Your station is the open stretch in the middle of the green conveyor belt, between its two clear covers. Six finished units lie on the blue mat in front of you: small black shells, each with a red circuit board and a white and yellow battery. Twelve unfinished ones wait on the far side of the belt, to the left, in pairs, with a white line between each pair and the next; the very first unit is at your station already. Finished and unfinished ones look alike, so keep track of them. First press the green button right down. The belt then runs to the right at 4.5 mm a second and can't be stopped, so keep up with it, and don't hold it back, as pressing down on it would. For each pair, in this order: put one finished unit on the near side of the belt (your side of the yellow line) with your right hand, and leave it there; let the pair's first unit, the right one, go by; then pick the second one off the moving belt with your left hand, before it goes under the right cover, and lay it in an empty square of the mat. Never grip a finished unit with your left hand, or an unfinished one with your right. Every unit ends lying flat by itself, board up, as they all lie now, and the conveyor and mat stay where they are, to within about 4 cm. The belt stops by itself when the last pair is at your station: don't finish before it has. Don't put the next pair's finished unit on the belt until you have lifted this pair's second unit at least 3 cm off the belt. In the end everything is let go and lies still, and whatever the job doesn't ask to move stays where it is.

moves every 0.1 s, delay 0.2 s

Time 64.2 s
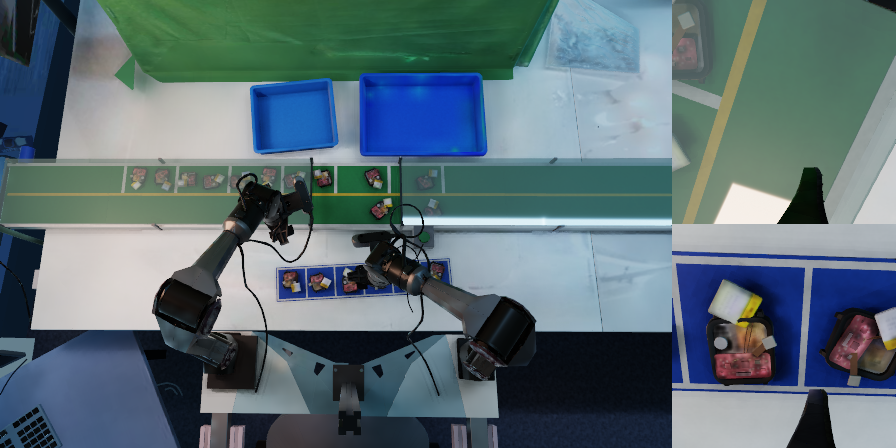C576 R523795282505600496599495509054 L465786325511599503536499407056

R472506492 L479496526
R478505494 L480496524
R482504496 L481496524
R483504496 L481496525500500502500
R485504497 L483496522
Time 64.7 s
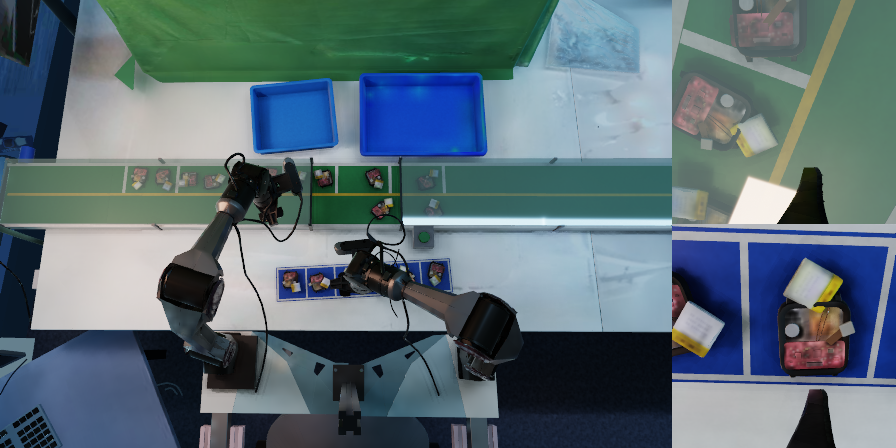C576 R514797279505600496599495509054 L458786337509599504536500407056

R487504498 L486496516
R491503499 L488496513
R493502500 L489496511
R495502501 L491496510
R495502501 L491496509499500502500
